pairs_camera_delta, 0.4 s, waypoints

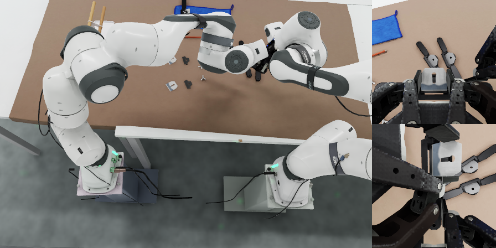R 305 -239 1140, -17 20 96, 44 -86 26, 24. L 249 -286 1134, 29 -29 91, 90 42 -15, 44. Camera 1114, 1 -37 -93

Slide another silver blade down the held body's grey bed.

R: position x=+0 y=+0 z=+0 grip=-24 | L: position x=+1 y=+1 z=+0 rotation rx=+0.0 ry=+0.0 rz=+0.1 grip=-35
